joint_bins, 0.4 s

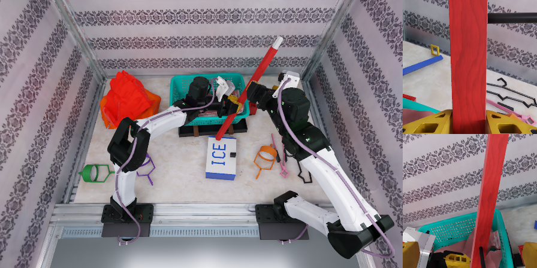R joints 27 57 66 -22 17 26, 322 -196 398, 96 16 -21, 7 -93 -37, 74. L joints -39 115 86 13 42 -5, 373 -137 243, 15 -96 -22, -94 -20 27, 20. Camera -164 -4 945, 50 2 -87, 0 -100 -2

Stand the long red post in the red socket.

127 128 128 128 127 128 201 128 128 127 129 127 127 0
